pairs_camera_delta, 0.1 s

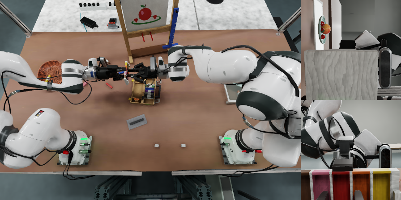R -130 -163 788, -100 3 1, -2 -93 36, 32. L -144 -164 791, 100 -2 -1, -1 -36 -93, 73. Camera 928, -1 -36 -93

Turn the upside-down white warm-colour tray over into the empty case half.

R: position x=-1 y=+0 z=+1 rotation rx=+0.0 ry=-0.1 rz=+0.1 grip=+1 | L: position x=+0 y=+0 z=+0 rotation rx=-0.1 ry=+0.0 rz=+0.0 grip=-41
